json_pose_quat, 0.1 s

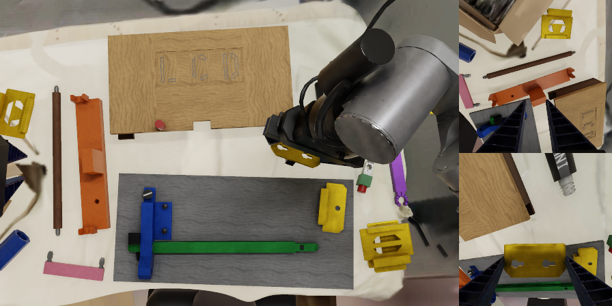R 374 -127 83, -1 16 -99, -31 -94 -15, 88. L 339 292 146, 21 1 -98, 97 -13 21, 31. Camera 304 1 749, 10 -3 -100, 0 -100 3
{"right": {"position": [0.374, -0.127, 0.083], "rotation": [0.077, -0.985, 0.156, 0.019], "gripper": 0.088}, "left": {"position": [0.339, 0.292, 0.146], "rotation": [0.066, 0.749, 0.654, 0.083], "gripper": 0.031}}

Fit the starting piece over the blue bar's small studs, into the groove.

{"right": {"position": [0.367, -0.111, 0.096], "rotation": [0.128, -0.969, 0.203, 0.052], "gripper": 0.046}, "left": {"position": [0.333, 0.272, 0.154], "rotation": [0.131, 0.728, 0.671, 0.048], "gripper": 0.032}}
